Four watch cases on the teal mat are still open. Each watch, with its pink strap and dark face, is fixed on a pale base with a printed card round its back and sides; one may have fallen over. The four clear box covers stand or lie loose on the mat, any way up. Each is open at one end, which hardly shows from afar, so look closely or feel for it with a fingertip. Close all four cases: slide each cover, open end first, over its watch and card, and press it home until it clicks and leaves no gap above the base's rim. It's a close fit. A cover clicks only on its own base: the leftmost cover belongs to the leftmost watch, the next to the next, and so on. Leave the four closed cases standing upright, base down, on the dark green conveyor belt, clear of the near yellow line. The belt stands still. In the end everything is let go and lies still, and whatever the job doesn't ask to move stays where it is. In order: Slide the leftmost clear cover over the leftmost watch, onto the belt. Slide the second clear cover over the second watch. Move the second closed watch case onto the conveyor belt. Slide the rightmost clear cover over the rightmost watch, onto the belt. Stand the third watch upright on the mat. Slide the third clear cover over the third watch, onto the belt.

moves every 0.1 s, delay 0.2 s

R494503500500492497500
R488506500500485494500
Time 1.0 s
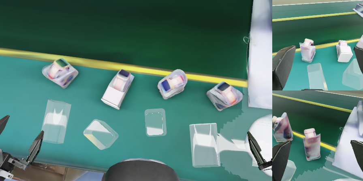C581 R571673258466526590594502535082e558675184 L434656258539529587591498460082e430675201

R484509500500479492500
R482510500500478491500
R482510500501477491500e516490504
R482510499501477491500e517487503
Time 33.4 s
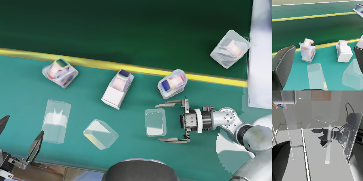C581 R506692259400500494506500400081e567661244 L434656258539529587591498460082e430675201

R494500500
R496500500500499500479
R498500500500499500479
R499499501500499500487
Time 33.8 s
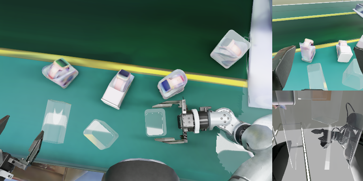C581 R504692258400500494506500400077e566661244 L434656258539529587591498460082e430675201

R499499501500499500488
R499500501500500500488
R499500501500500500488
hold
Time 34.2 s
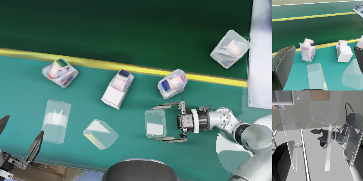C581 R504692258400500493507500400073e566660244 L434656258539529587591498460082e430675201

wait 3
R500487501
R500474501
R500471499493502504490
R498479497485504507490
R498485501480506510490
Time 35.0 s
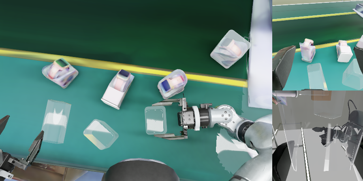C581 R504687260400501494506500400073e567657245 L434656258539529587591498460082e430675201

R500487504479507510490
R501490505479507511490
R501490506479507511490
R501490507480507511490
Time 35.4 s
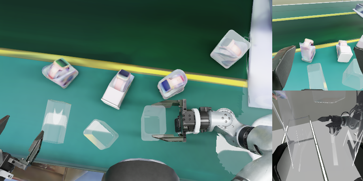C581 R503682260401489501501479402073e569655244 L434656258539529587591498460082e430675201

R501490507480506512490
R502491507480506512490
R502492507480506512490
R501491506480505512490
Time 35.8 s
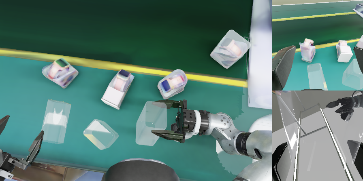C581 R503679262403478513498456410073e570657242 L434656258539529587591498460082e430675201

R502492506480505512490
R502492507479505512490
R503492507479505512490
R503492507480505512490
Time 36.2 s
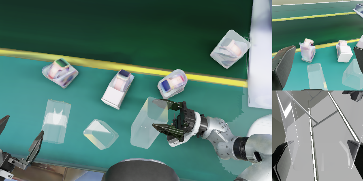C581 R504677265408470526499436423073e570658241 L434656258539529587591498460082e430675201

R503493507480505512490
R503493507480504513490
R503493507480504513490
R504493507480504513490
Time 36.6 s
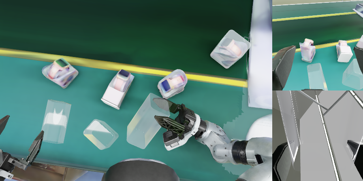C581 R505675268415466540505420441073e571659240 L434656258539529587591498460082e430675201

R504493507480504513490
R504494507480504513490
R503494507480504514490
R504494507480504514490
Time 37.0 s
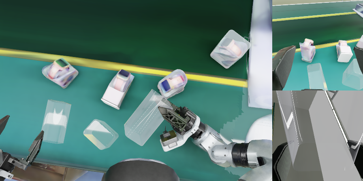C581 R506674272423465553514409461073e572659238 L434656258539529587591498460082e430675201

R504494508481504514490
R504494508481504513490
R504495508481503514490e505501491
R504496508480503514490e506501491
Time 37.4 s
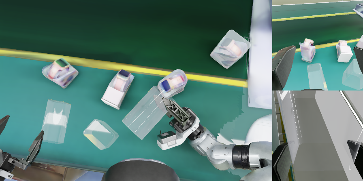C581 R507673275431467565527406481073e573659237 L434656258539529587591498460082e430675201

R504495508480503514490
R503494508481503514490
R504496508481503514490
R504497508481503515490
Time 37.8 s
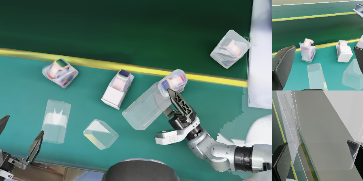C581 R509673279440474575541409501073e574659235 L434656258539529587591498460082e430675201

R505498508481502514490
R504498507481502515490
R504499507481502515490
R504499507481502515490
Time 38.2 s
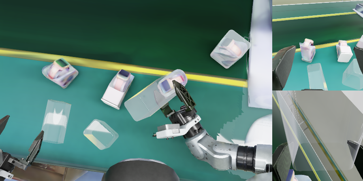C581 R511673282446482583556419519073e575658234 L434656258539529587591498460082e430675201

R505499508481502515490
R505500508481502515490
R504500507481502516490e503500493
R505501507482503516490e503501493
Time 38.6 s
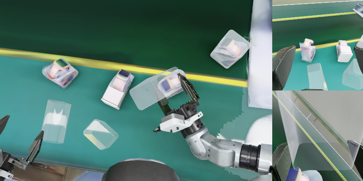C581 R513674286452493587569436533073e576657234 L434656258539529587591498460082e430675201

R505500508482503516490
R504499509483502516490
R506501509483502515490
R504499506489501510490
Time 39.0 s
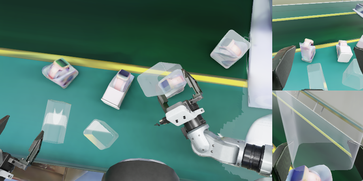C581 R515676288455505589580459543073e576656232 L434656258539529587591498460082e430675201

R504500504490502509490
R503500504490502509490
R504500505490502510490
R504500506490501510490
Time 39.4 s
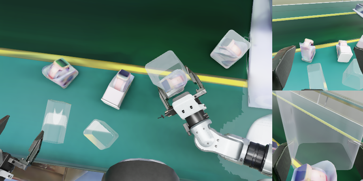C581 R516677290456513589586477546073e577655232 L434656258539529587591498460082e430675201

R504499506490501510490
R505500505489502510490
R503498504493501507490
R501496502498501504490
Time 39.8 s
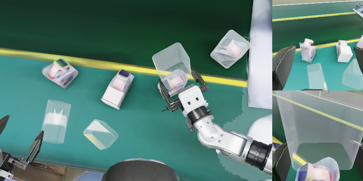C581 R518679292456520588589493546073e577654231 L434656258539529587591498460082e430675201

R500495501
R500494501
R500495501
R500495500
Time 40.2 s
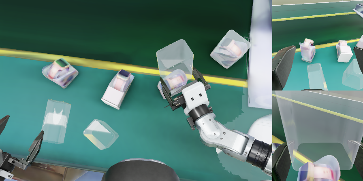C581 R518680293456523587589500545073e577654231 L434656258539529587591498460082e430675201

R500496500
R500497499
hold
hold
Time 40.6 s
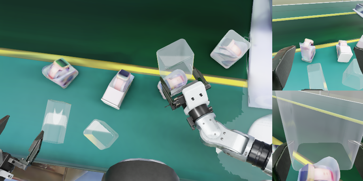C581 R518679293456522587589500545073e578654231 L434656258539529587591498460082e430675201

hold
hold
R499504499
R499508498
R499510497500500501490
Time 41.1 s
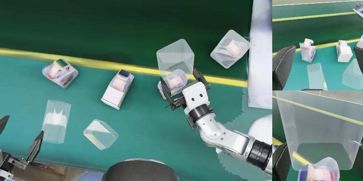C581 R518678293456521587589500545073e578654231 L434656258539529587591498460082e430675201

R500512498
R499511498
R499510499
R499509499
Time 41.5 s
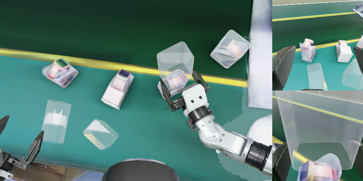C581 R518681292456520588590500545073e577656230 L434656258539529587591498460082e430675201

R499508499
R498508499
R499508499
R498508499
